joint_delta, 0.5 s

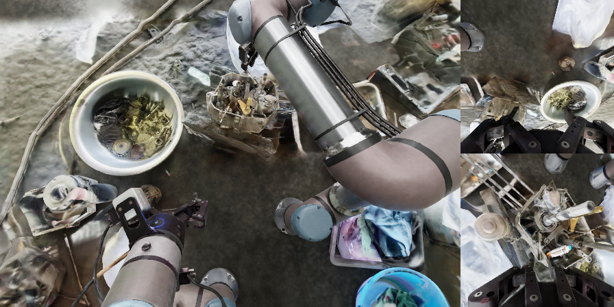R joints -69 -106 -79 -94 108 -17, 532 -401 269, -7 33 -94, -1 94 34, 30. L joints 72 -127 112 -101 -81 -14, 335 37 409, 38 -27 -89, 60 80 1, 87. Camera 277 -51 899, 10 -16 -98, -67 -74 5

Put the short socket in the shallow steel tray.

R512542433581479520501
